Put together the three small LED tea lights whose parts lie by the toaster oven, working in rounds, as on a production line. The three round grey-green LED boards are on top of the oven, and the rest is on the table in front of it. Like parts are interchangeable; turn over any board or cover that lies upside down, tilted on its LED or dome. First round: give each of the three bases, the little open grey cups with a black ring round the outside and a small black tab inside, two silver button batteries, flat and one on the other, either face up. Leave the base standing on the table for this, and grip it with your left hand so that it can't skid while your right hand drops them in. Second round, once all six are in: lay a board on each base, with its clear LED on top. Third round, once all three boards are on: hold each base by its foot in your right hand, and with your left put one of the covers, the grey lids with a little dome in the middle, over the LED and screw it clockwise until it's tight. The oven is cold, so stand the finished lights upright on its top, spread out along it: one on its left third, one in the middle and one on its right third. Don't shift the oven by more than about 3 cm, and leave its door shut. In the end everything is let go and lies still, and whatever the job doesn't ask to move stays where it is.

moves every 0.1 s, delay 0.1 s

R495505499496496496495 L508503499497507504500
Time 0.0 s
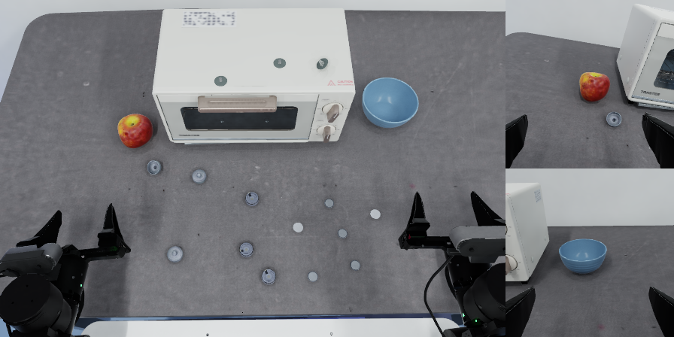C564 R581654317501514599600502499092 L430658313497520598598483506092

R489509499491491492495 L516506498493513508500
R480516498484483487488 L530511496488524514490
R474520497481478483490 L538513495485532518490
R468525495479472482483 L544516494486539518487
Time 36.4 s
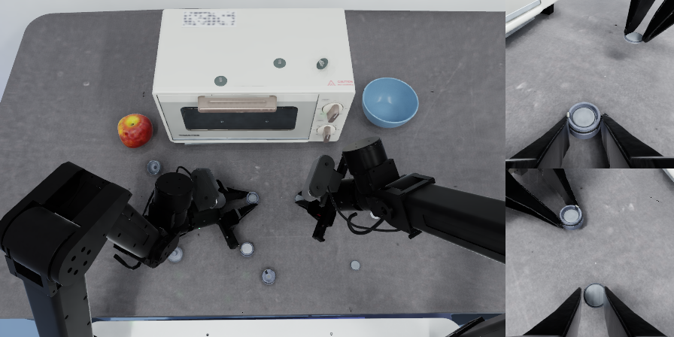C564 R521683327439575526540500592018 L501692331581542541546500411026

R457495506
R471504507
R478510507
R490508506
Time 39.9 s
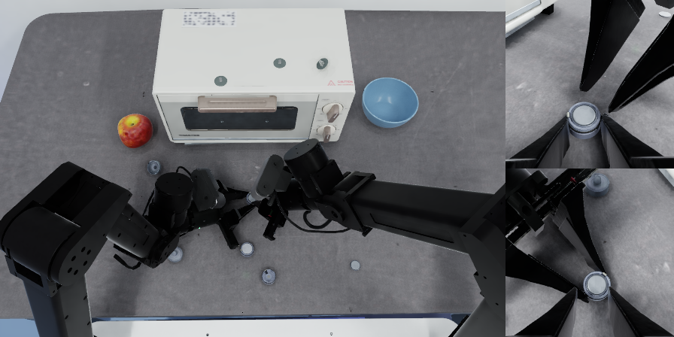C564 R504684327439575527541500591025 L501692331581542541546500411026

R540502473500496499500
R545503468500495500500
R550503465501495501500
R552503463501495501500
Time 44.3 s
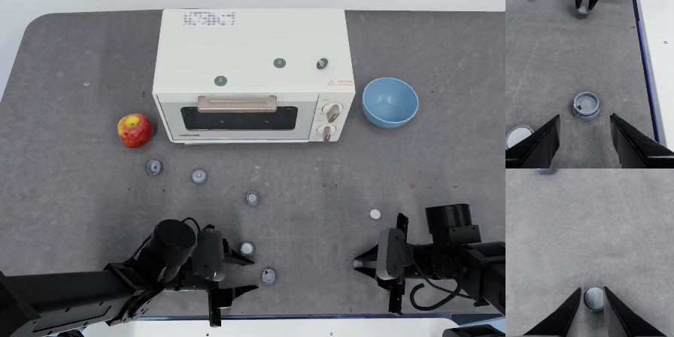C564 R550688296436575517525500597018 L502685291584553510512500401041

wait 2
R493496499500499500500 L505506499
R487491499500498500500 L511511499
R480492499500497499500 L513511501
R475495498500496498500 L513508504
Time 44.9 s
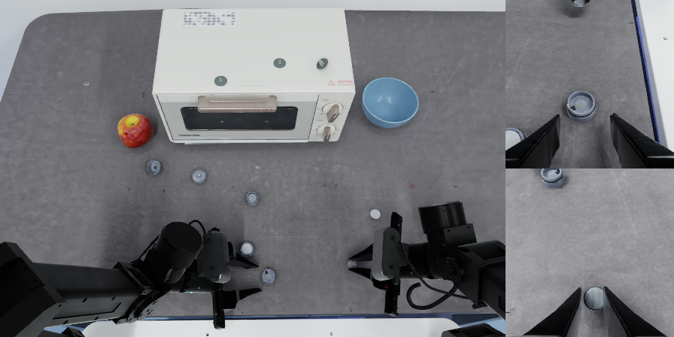C564 R544685294434574513520501598018 L505690290584554508511499401041

R463495498500494499500 L511507504
R453493499501493499500 L509506504
R449492500502492499500 L505503503
R448491501502493499500 L502501503
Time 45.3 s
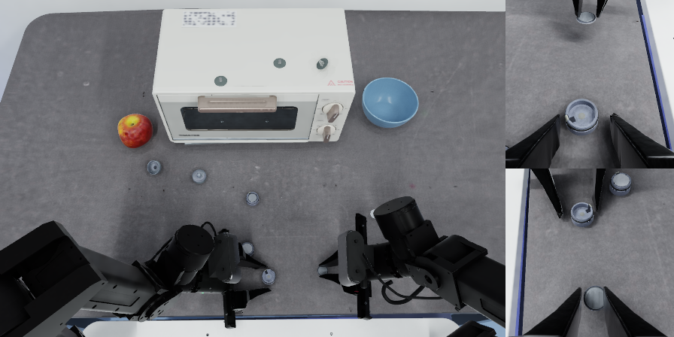C564 R527683291433574503507501600018 L508692291584554509511499401041

R456495502502494499500 L500500502501499500480
R463499502502495500500 L500501502501499501480
R475506503 L500501502501499501489
R482509504 L499501501501499501495
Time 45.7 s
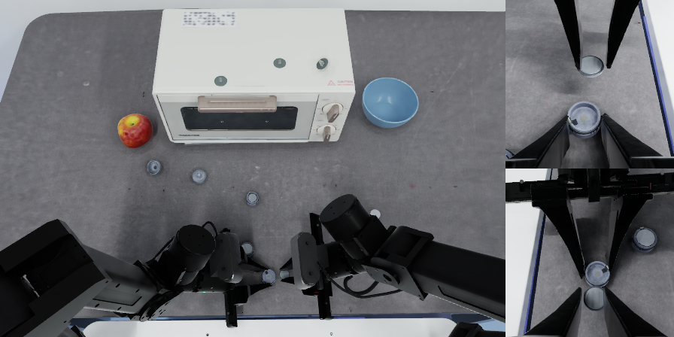C564 R512682289434575497497502600018 L508692292584553510512500401026

R491507505 L499502500501499500495
R496502506 L499503500
R499500506 L500503500500500500505
R500500505 L499503500
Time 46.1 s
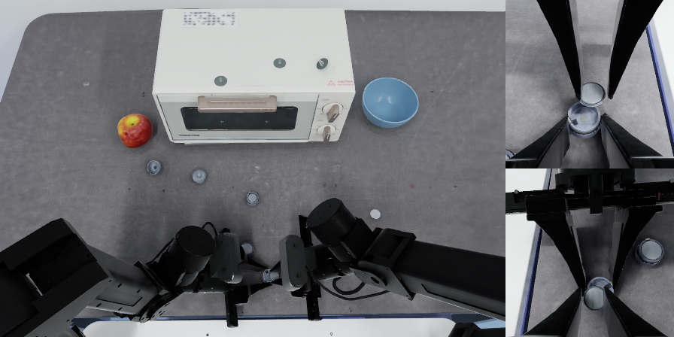C564 R510684290434575497498502600018 L509692292584552511512501401026

R500501505 L498503500
R500501504 L498503499
R500500503 L498503499
L498502499
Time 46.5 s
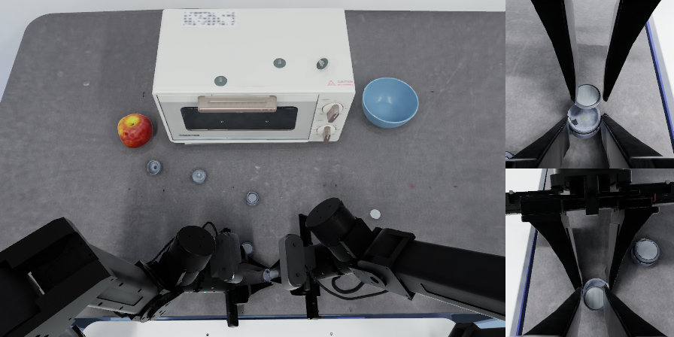C564 R510684291434575499499500600018 L509692292585552511512501401026

L498502499
L498502499
L499502499
L499502499
L499502499
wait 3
R496503499
R493505499
R493507499
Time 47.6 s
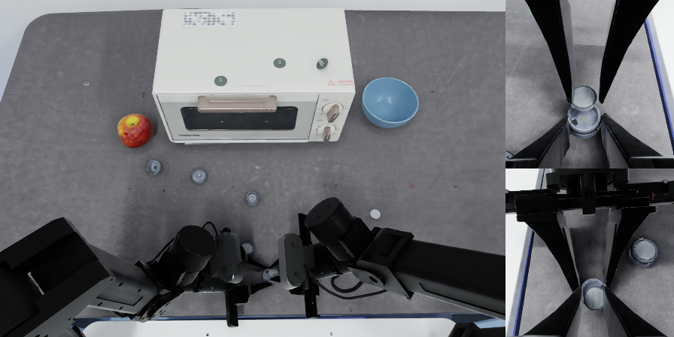C564 R509685291434575499499500600018 L509692292585552510512501401026

R495507500
R498504499
R499502498
R500501498
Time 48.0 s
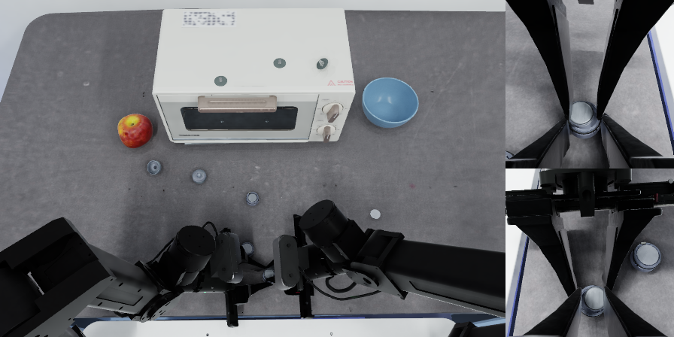C564 R508687291434575500499499600018 L509692292585552510512501401026

R500501498
R501501498
R501501498
R501501498
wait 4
R500500500499500500514
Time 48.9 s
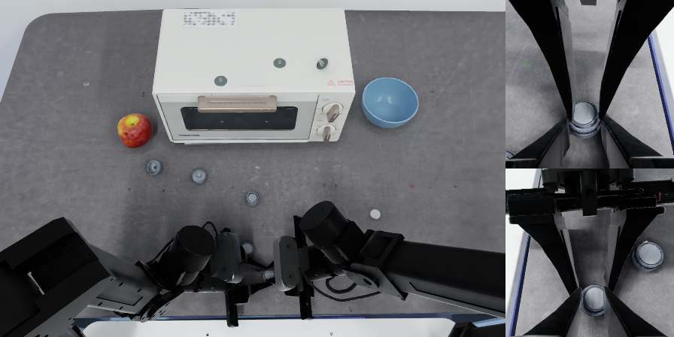C564 R508687291434575500499500600018 L509692292585552510512501401026

R500500500499500500507
hold
hold
hold
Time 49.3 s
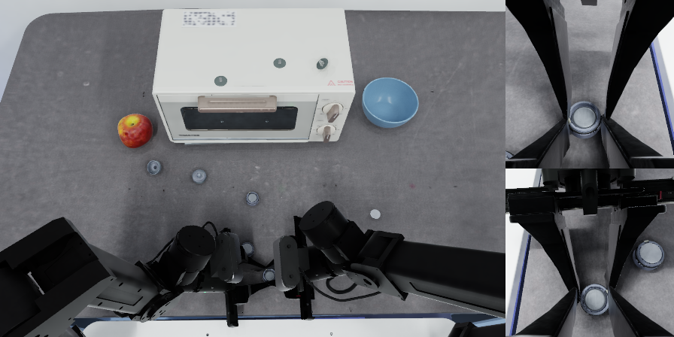C564 R508687291434575499499500600025 L509692292585552510512501401026

hold
hold
R508494502
R516488505
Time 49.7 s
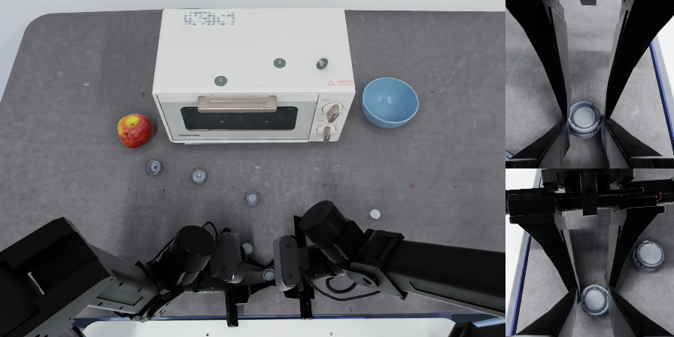C564 R509687291434575499499501600025 L509692292585552510512501401026

R526490510
R532497513
R543502518
R552504522
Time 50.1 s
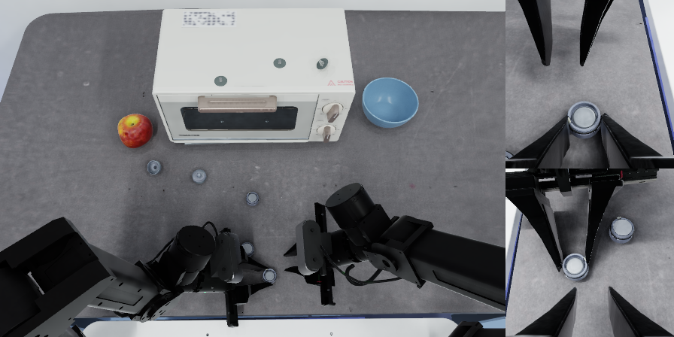C564 R521684298433575500502501600025 L509692292585552510512501401026

R557504524501497500500
R558504524501496500500
R559504524501495500500
R559503523501495500500
